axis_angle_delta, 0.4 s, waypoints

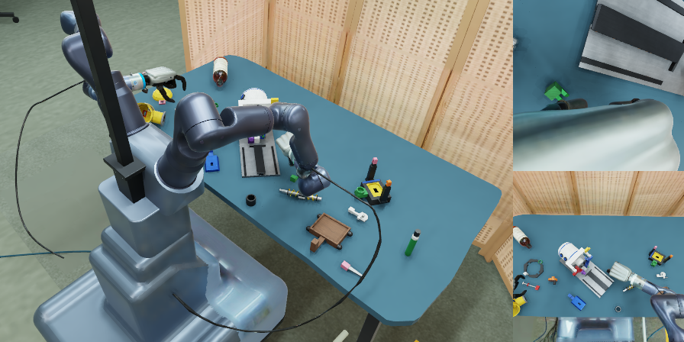R 435 -107 56, 14 20 -97, 35 90 24, 26, tips -10 92 118, -27 114 147, -30 77 98, -43 78 81, -58 81 72. L 339 373 128, 37 -45 -82, 93 13 35, 57, tips -2 83 129, 14 128 150, 17 78 90, 32 83 76, 51 85 69. Camera -399 -758 994, 52 50 -69, 70 -71 1

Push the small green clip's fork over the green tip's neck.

right position: -2.7 -2.6 0.3; rotation: -0.48 -0.60 0.65 25.3; gripper: 3.2; thumb: 0.0 0.0 0.0; index: 0.0 -0.1 0.0; ring: 0.0 0.0 0.0
left position: 0.0 0.0 0.0; rotation: 0.83 -0.51 0.23 0.1; gripper: 6.0; thumb: 0.0 0.1 -0.1; index: 0.0 -0.1 0.0
